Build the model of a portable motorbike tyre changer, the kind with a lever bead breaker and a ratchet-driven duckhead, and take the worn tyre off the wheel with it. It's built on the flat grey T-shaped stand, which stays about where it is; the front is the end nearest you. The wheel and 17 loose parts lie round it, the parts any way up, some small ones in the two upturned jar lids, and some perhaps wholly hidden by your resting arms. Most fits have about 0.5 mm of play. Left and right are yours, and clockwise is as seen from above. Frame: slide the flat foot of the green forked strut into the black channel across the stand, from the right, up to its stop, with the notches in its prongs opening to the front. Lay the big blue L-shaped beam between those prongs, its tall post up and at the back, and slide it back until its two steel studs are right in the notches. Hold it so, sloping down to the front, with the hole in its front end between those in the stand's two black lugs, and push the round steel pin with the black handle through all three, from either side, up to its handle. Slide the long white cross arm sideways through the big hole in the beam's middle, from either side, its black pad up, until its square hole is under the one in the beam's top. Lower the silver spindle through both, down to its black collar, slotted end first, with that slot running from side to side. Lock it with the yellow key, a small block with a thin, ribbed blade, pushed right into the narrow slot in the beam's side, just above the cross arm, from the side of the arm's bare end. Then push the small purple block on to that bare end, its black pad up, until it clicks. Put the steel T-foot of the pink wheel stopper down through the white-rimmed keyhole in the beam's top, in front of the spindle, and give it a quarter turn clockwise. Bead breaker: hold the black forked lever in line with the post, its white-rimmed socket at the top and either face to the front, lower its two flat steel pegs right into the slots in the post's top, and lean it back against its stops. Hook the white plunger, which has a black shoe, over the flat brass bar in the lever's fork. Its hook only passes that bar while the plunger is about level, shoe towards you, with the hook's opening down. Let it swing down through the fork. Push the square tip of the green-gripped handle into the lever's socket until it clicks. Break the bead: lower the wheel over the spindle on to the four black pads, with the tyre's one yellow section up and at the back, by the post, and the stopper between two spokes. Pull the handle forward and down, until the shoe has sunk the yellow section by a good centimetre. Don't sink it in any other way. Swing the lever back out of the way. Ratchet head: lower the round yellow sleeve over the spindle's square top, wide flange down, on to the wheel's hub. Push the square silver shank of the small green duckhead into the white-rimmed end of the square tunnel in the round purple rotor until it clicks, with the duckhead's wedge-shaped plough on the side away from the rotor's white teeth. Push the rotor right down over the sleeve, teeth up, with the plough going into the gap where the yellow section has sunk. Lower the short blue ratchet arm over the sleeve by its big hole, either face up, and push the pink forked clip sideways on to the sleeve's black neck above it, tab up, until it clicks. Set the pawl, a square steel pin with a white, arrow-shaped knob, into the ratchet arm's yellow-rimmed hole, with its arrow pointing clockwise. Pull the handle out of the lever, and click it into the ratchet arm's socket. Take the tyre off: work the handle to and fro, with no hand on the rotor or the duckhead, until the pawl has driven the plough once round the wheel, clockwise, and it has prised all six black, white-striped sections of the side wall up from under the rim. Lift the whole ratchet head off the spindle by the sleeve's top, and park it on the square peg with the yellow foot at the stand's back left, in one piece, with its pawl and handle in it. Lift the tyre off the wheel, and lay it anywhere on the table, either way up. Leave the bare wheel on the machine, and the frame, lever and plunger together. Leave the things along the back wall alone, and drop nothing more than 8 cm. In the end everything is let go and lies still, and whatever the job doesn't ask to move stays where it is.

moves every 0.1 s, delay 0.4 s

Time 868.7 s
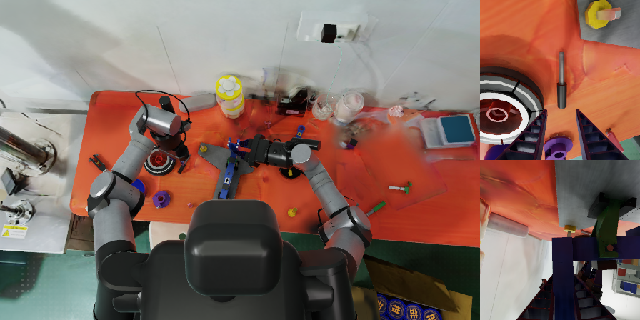C572 R493787356418548531476521405020e575736276 L441799345507599488589488457034e417718296

L501512497
L500508497
L500507497
L501507498
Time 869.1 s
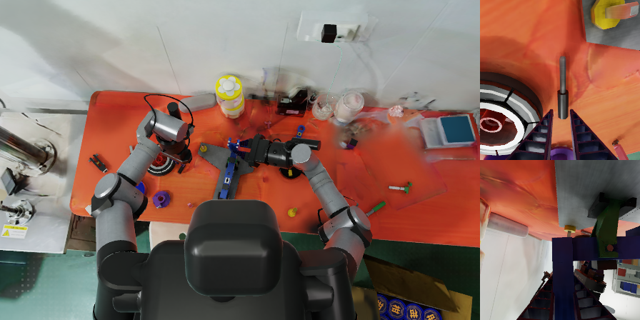C572 R493787356418548531476521405020e575736276 L442804344503599489589493456022e419720295

L501508497
L500507498
L500507498
L500506498
